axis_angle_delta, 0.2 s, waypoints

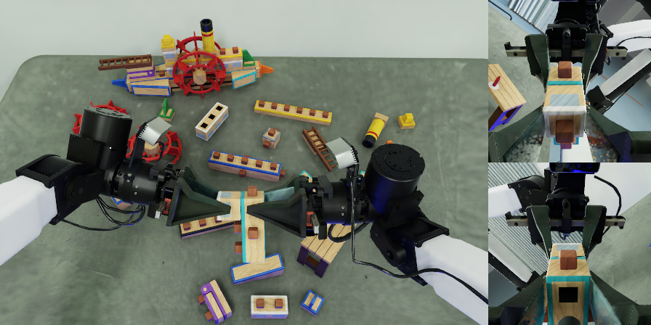R 264 -23 249, 0 100 -5, 78 -3 -63, 31. L 265 21 248, -17 -97 -18, -78 2 63, 31. Camera 5 -8 708, 58 0 -81, 1 -100 0

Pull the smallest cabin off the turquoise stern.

right position: 0.2 -0.6 0.1; rotation: 0.98 -0.16 -0.13 3.0; gripper: 0.0
left position: 0.2 0.6 -0.2; rotation: 0.26 0.79 0.55 1.8; gripper: 0.0
